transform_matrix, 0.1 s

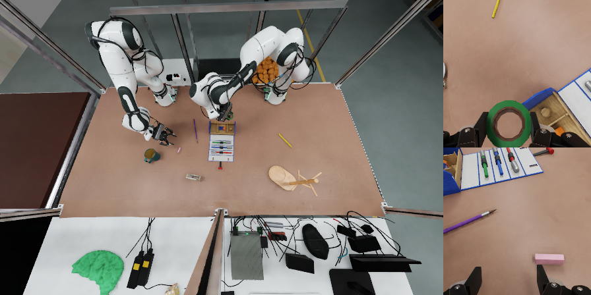R 451 -366 72, 11 70 -71, 96 -25 -9, 66. L 338 77 241, -10 55 -83, 73 -52 -44, 50. Camera 859 38 1039, -33 -2 -94, 0 100 -2
right matrix: 0.240 0.964 0.112 0.451 0.670 -0.248 0.700 -0.366 0.703 -0.094 -0.705 0.072; gripper: 0.066
left matrix: 0.679 0.727 -0.103 0.338 0.646 -0.525 0.554 0.077 0.349 -0.443 -0.826 0.241; gripper: 0.050

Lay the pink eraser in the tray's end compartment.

right matrix: 0.204 0.951 0.231 0.491 0.617 -0.308 0.724 -0.394 0.760 -0.005 -0.650 0.067
left matrix: 0.569 0.821 -0.047 0.346 0.703 -0.456 0.546 0.075 0.427 -0.343 -0.836 0.215; gripper: 0.010
